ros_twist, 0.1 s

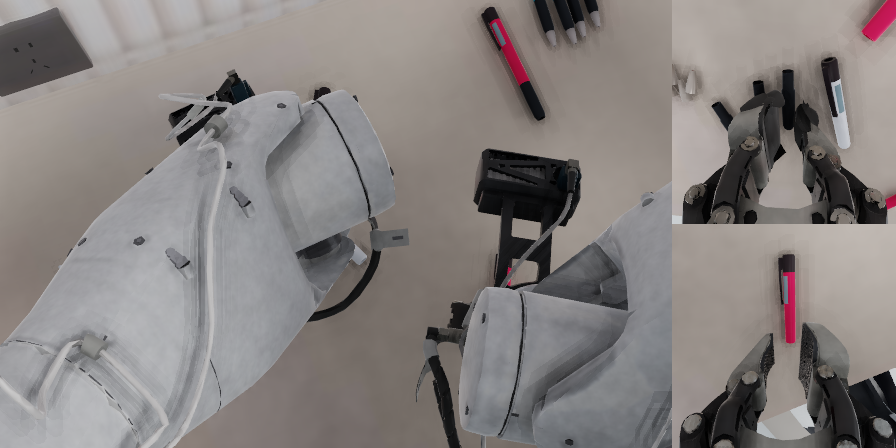R 329 21 49, 30 -17 -94, -50 -87 0, 20. L 450 159 14, 14 1 -99, 11 -99 0, 8. Camera 235 197 745, 29 -11 -95, -35 -94 0

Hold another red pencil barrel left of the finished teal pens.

right_twist: {linear: {x: 0.009, y: -0.007, z: -0.023}, angular: {x: 0.00, y: 0.00, z: 0.00}}
right_gripper: {position: 0.020}
left_twist: {linear: {x: -0.007, y: -0.021, z: 0.141}, angular: {x: -0.18, y: -0.04, z: -0.09}}
left_gripper: {position: 0.000}
